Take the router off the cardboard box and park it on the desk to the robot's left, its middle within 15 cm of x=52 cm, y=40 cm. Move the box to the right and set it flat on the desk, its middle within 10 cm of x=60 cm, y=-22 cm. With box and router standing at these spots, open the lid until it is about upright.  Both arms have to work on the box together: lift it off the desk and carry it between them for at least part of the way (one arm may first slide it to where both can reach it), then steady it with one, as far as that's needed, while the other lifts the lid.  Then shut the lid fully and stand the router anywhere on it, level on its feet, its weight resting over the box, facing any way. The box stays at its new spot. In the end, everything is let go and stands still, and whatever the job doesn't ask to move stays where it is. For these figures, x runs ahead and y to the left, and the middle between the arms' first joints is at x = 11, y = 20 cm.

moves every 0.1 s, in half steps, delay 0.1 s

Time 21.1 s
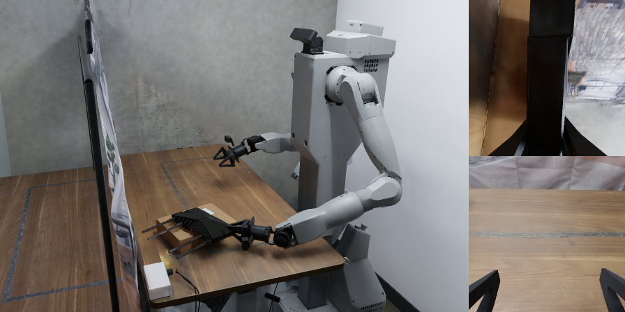C521 R476692740412534467465499593089e628683792 L494712611404501529499400500026e646678622

L501504498498500499475
L501506498499500497475
L501488498500498500490
L501472498500498504490
L501456503502500507490
L502438501503500510490
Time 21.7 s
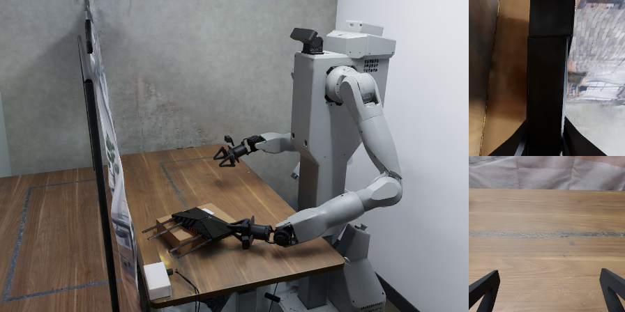C521 R476692740412534467465499593089e628683792 L494711611404502529498400500026e646677622

L500448500503500510490
L497462497503500510490
L494472493504500508490
L496474494504500508490
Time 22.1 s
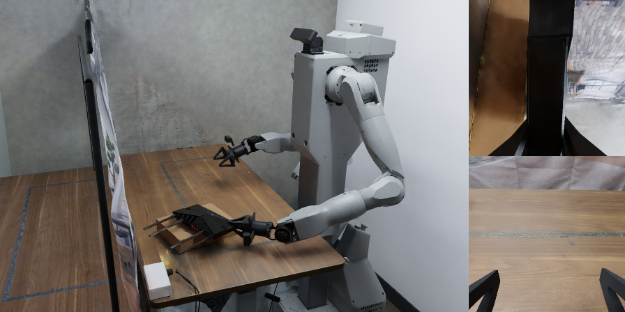C521 R476692740412534467465499593089e628683792 L495708612404501529499400500026e648677622

L495472496504500508490
L493472495504500508490
L495476496502500507490
L495484496
L498490499
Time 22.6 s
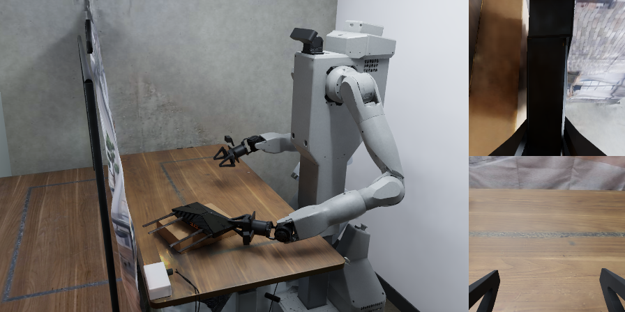C521 R476692740412534467465499593089e628683792 L495706611404498529501400499026e648677621

hold
hold
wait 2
L509500505
L518500509500496500490
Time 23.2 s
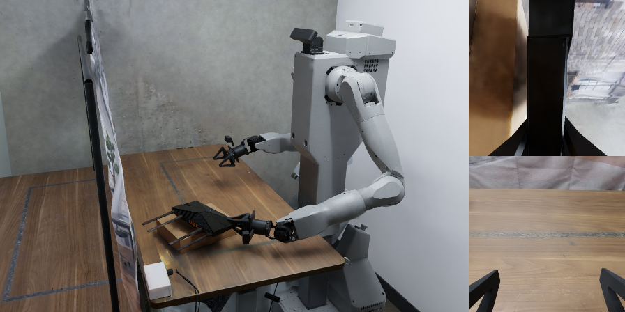C521 R476692740412534467465499593089e628683792 L494705612404498529502400499026e648677621

L534504517501494498490
L545510523501492498490
L565516537501490496490
L578516544500488496490
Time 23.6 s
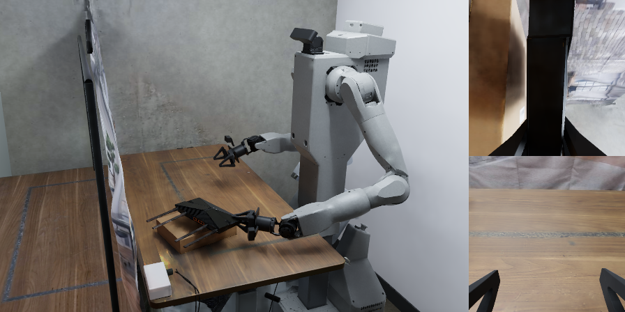C521 R476692740412534467465499593089e628683792 L500703614403496525504400499026e655676623

L558514534499492497490
L561518538501492496490
L549510529501492498490
L563500536500488500490
